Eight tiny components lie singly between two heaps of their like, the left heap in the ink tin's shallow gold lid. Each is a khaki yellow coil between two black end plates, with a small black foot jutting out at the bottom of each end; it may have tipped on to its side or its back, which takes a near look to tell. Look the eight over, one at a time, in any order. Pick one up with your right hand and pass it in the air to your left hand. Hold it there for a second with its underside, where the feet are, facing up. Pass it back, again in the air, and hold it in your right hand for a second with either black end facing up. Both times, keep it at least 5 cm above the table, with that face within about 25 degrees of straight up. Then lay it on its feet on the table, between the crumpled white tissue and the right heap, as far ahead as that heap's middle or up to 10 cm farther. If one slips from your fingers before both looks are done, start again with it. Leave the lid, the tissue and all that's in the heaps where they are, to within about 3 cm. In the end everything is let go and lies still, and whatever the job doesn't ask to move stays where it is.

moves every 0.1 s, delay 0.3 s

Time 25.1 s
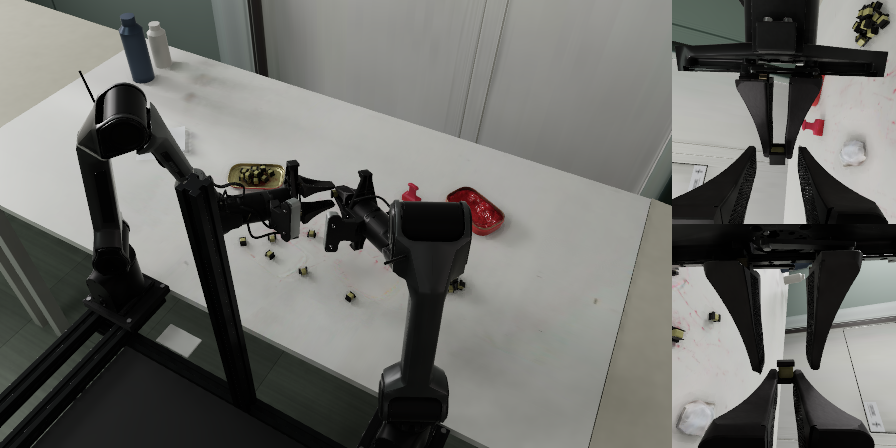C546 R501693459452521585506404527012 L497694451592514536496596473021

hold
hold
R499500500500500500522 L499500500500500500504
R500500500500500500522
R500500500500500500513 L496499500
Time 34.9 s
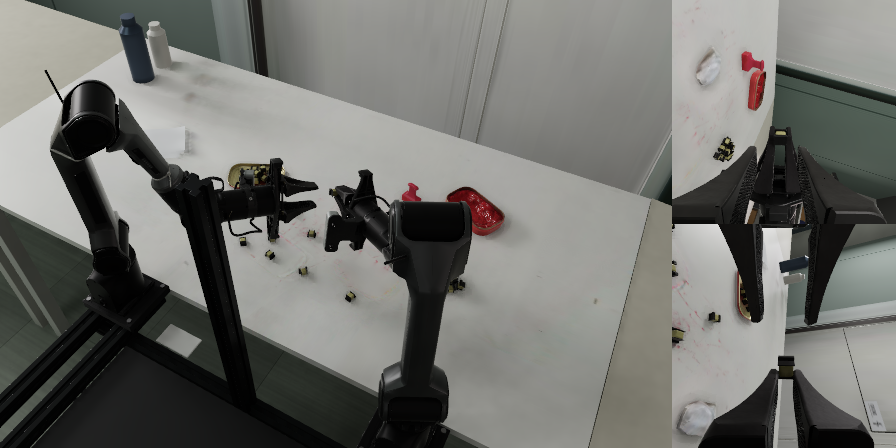C546 R501693460452521585509404528012 L487693453590518540506405529033

R501498499478508551500 L498499498
R501500498476508554500 L498500498
R501502497475508555500
R501502497477506552500
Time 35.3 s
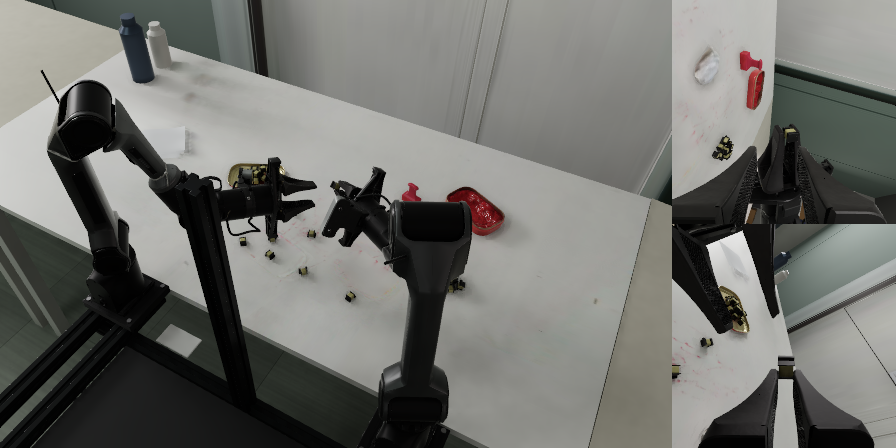C546 R503690461452515586549423541012 L486692453590517540506404529033

R501502497479505548500
R501502498484504536500
R501503498488503525500
R500505497493501513500
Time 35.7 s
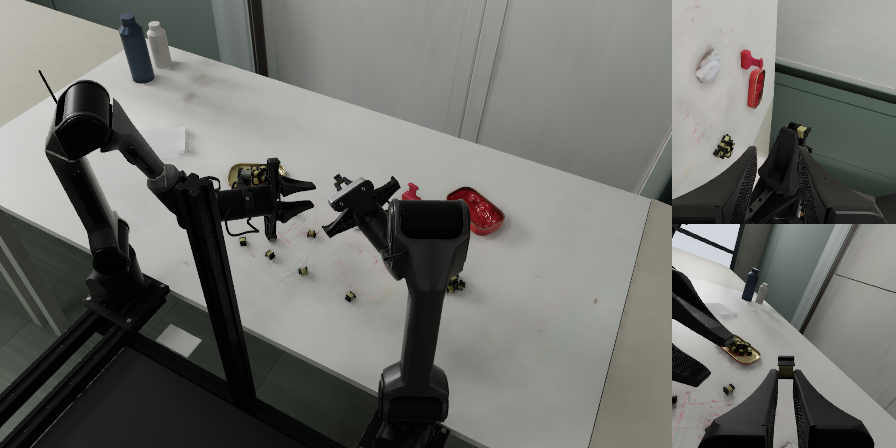C546 R504690461453509588584475548012 L486692453590518539506405529033

R500506497496501506500
R499506497497500502500
R499507497
R499507497
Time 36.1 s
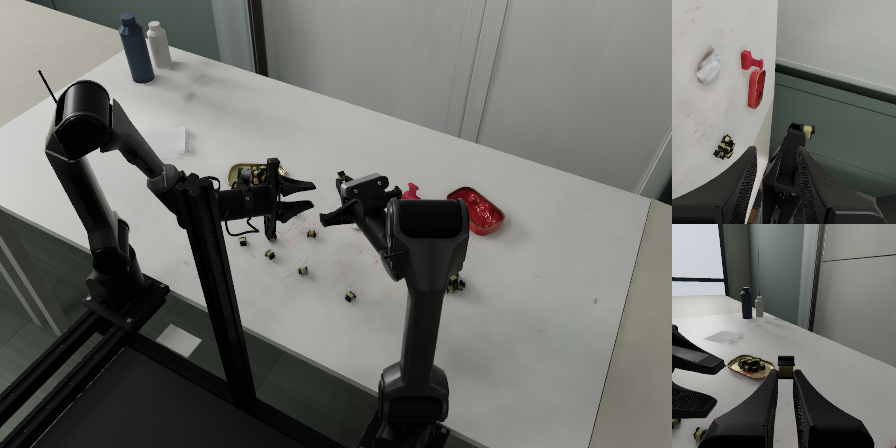C546 R504690461453507588588497547012 L486692453590518539506405529033

R499507497
R499506497
R500505498
R500503499
